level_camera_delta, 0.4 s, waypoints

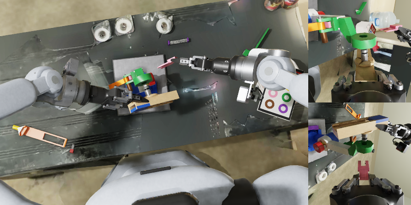R 63 1131 309, -88 42 23, -46 -88 -15, 22. L -36 1164 187, 87 49 -9, 49 -85 19, 44. Camera 1500, 0 99 16, 100 0 0

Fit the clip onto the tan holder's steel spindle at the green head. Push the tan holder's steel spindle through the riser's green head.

R486500496501498500478 L499502499500500501456
